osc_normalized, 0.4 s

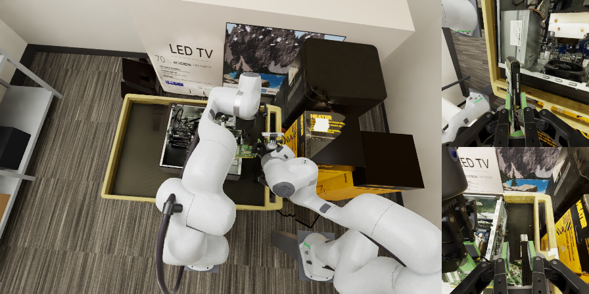R 475 40 297, 73 7 -68, 9 -100 -1, 34. L 459 127 282, -51 -4 -86, 86 7 -51, 17. Camera 146 218 1218, 30 2 -95, 7 -100 0

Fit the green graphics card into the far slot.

[0.002, -0.003, 0.002, 0.000, 0.000, 0.000, 0.23, 0.003, 0.001, -0.003, 0.000, 0.000, 0.000, 1.00]
